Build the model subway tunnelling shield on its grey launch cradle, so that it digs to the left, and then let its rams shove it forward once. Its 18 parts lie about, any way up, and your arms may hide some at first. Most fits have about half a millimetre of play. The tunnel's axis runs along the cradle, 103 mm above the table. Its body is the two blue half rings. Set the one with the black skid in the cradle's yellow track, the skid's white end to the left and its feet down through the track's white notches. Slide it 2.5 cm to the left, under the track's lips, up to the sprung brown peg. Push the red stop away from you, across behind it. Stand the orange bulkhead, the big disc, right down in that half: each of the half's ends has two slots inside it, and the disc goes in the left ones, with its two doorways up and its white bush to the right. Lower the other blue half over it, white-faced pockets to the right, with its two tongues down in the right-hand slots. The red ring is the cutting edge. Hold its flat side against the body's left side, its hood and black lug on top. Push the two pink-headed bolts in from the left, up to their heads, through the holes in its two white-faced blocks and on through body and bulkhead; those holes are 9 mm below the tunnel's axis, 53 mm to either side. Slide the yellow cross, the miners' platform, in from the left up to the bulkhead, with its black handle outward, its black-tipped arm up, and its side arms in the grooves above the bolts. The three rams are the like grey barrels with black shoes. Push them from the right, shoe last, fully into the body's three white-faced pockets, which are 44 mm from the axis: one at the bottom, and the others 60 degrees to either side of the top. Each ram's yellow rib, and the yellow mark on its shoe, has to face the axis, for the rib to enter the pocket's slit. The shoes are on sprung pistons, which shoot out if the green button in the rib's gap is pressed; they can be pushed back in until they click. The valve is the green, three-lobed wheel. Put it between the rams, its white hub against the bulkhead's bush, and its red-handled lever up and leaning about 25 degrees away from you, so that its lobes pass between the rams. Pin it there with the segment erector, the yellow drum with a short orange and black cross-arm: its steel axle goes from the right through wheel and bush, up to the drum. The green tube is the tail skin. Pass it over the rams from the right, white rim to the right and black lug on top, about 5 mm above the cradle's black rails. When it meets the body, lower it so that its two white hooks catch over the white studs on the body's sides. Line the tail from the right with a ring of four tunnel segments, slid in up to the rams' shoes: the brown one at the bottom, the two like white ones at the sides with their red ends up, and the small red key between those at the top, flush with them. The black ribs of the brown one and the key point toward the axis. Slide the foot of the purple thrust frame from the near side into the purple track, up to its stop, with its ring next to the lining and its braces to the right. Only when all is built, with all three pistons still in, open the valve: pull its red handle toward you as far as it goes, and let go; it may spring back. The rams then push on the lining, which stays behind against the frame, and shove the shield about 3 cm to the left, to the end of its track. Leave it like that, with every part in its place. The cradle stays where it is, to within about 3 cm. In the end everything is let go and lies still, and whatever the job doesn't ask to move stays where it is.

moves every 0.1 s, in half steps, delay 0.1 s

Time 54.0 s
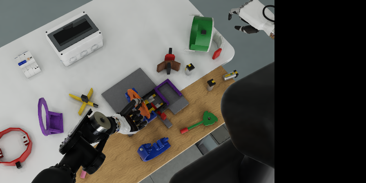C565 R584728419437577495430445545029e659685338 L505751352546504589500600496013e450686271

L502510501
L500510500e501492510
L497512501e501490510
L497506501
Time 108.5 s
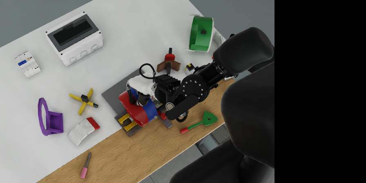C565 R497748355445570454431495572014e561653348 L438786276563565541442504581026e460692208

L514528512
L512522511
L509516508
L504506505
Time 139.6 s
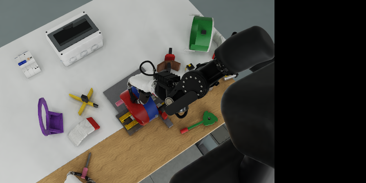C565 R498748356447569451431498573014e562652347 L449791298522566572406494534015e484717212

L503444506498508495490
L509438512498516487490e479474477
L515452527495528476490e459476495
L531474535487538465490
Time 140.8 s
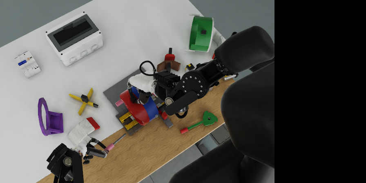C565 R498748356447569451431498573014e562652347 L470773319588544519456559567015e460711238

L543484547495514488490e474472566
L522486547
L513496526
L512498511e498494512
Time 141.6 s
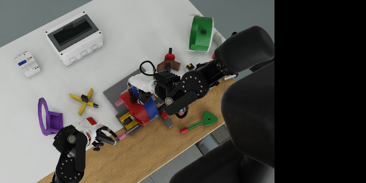C565 R498748356447569451431498573014e562652347 L479771327592538510465565568015e457707251

hold
hold
L506502506500502500505
L513504510
L519504515501500498500
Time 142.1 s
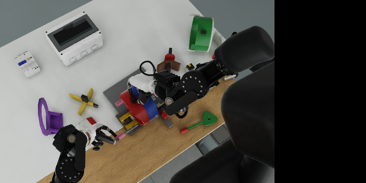C565 R498748356447569451431498573014e562652347 L479771328592538510466565568015e456707251

L521504516e490484517
L516504512e484478516
L500494516
L503496511
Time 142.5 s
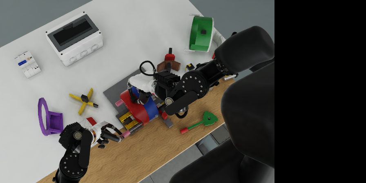C565 R498748356447569451431498573014e562652347 L483772330592537510466565568015e455705254

L509500508
L509500505e492488509
L507500504e492486507
L500494504
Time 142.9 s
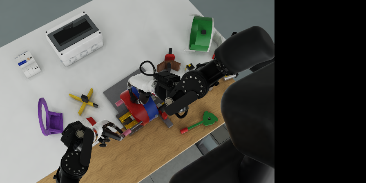C565 R498748356447569451431498573014e562652347 L484772331592538510466565568015e455704255

L501496503
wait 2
L504498505
L506498506
L509498508
L514498508e492484514
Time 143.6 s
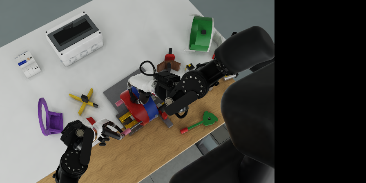C565 R498748356447569451431498573014e562652347 L484772332592538510465565568014e454703256

R500498500 L514498508e489478515
R500496500 L503492506
R499498502 L503494506
R498500503 L503498506
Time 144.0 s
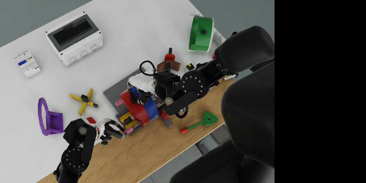C565 R498748356447569451431498573014e562652347 L485772333592538510466565568014e453701258

R499502502 L504502505e494486510
R502504501 L508504502e493482512
R502502501 L503500502
R503500499 L504498500
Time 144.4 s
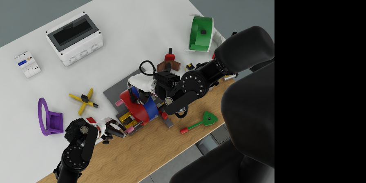C565 R498748357447569451431498573014e562652347 L486772334592538511466565568014e452699260

R501498498 L506496501
R501496498 L506494501
R499496502 L506496506e492480514
R498498503 L505496507e493478517
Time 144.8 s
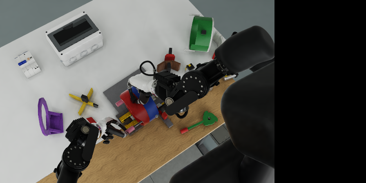C565 R498748356447569451431498573014e562652347 L487772334592538511465565568014e452698260

R498500503 L503496511
R498502503 L505500507
R499502502 L510502503
R500502500 L511502501
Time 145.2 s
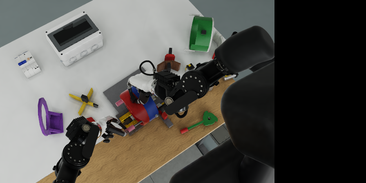C565 R498748357447569451431498573014e562652347 L487772335592538511465565568014e451696262

L509500500e496486511
R500500500 L507498499e494482510
L503494502
L504496500
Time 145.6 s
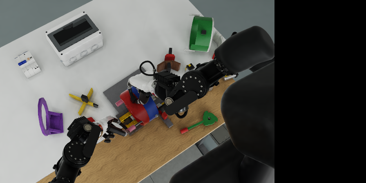C565 R498748356447569451431498573014e562652347 L488772335592538511465565568014e451694263

L504498500
L504498500
L504498500
L504498500
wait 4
L504498500
L503496502
L504496505
L506498506
L508502507
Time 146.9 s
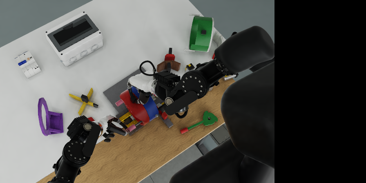C565 R498748356447569451431498573014e562652347 L488771335592538510466565568014e451693264

L507504504e499488513
L508502502e497484514
L503498502
L503498502
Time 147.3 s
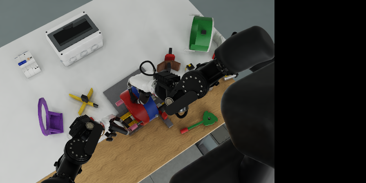C565 R498748356447569451431498573014e562652347 L489772336592538510466565568014e451692266

L505496503
L504498505
L505498507
L507500508e501488514
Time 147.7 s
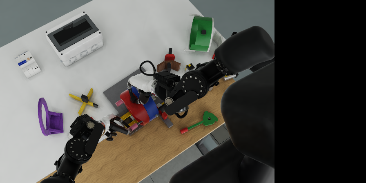C565 R498748356447569451431498573014e562652347 L490772336592538510466565568014e451691266

L505502507e500488516
L503500506
L502500501
hold
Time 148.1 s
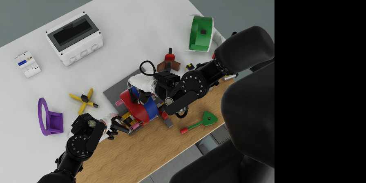C565 R498748356447569451431498573014e562652347 L491772337592538510466565568014e451690268

hold
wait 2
L502500501
L503498502
L504498505
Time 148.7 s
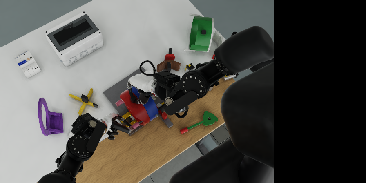C565 R498748356447569451431498573014e562652347 L491771337592538510466565568014e451690268

L505500507
L507502508
L506504506
L505502503e500488512
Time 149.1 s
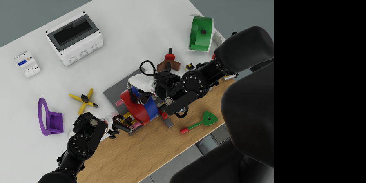C565 R498748356447569451431498573014e562652347 L492772338592538510466565568014e451690269

L506502501e500486512
L505498503
L507498504
L506498506
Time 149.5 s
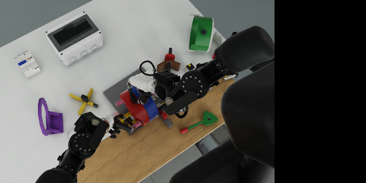C565 R498748356447569451431498573014e562652347 L493772339592538511465565568014e451689271

L505498507
L507500508
L507502508
L506502506
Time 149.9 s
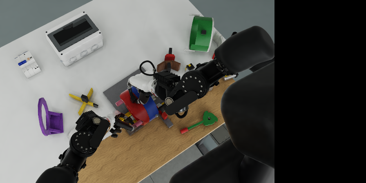C565 R498748357447569451431498573014e562652347 L494771339592538510466565568014e452689272

L505504503e502490513
L503502502e500486512
hold
hold
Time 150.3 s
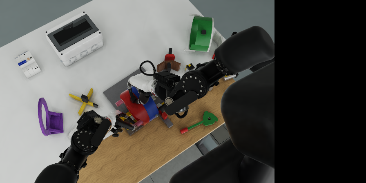C565 R498748356447569451431498573014e562652347 L494772340592538511466565568014e452687273

hold
hold
hold
L502500501500500500521
L503500499500500500521
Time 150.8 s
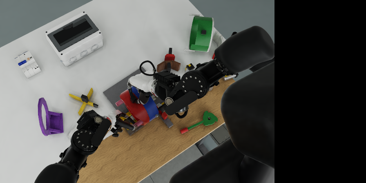C565 R498748356447569451431498573014e562652347 L495772340592538510466565568015e452687273

L500500500500500500512
L493504501
L491504500
L493502501
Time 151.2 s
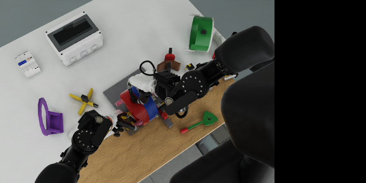C565 R498748357447569451431498573014e562652347 L496771340592537510467565568026e452687274

L494502499
L496502500
L496502500
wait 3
R500500500500500500520
R500500500500500500520
R500500500500500500513
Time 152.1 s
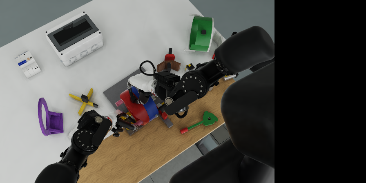C565 R498748357447569452431498573018e562652347 L495772340592537510466565568026e452687273

R500500500500500500505
hold
hold
R509482508 L491484509
R517464514 L479470518
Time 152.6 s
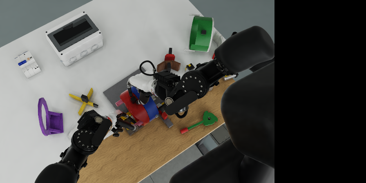C565 R498747357447569451431498573024e563651348 L495771340592537510466565568026e452687274

R531446531500498504500 L458456529505500507500
R541440541499496506500 L447452530506502515500
R568460568497492517500 L435474518513508530500
R587484583496488528500 L429498508521514544500
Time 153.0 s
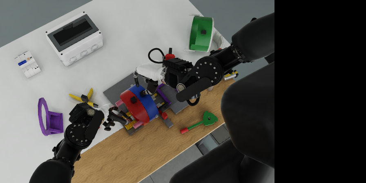C565 R505738363446567449429495570024e573644352 L486765344589545510462561570026e451682274

R614502591502494522500 L439506507525522549500
R620502588510500515500 L448502515528528548500e495472502
R618492584517502507500e614506525 L453498531523534545500
R615488585520506502500e610502513 L453492547518538545500
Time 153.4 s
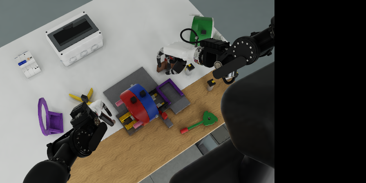C565 R526736380440562449425481564024e595643362 L471766346570572506459533585026e449677274

R614484587521508503500 L451490562517540548500
R614482582526508503500 L452492565514538549500
R617480577532506504500 L456492562517536548500
R619482569535504503500e623532484 L464494556519536547500
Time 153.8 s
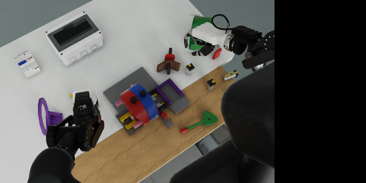C565 R548733397438569463428468561024e615644362 L458764358540592499475512596026e453675280

R617488566533504502500e635550475 L473500544518536545500
R615490569530508503500 L476502539517534544500
R603492562527508501500 L479504534512532539500
R591492555527508501500 L480504532511530534500
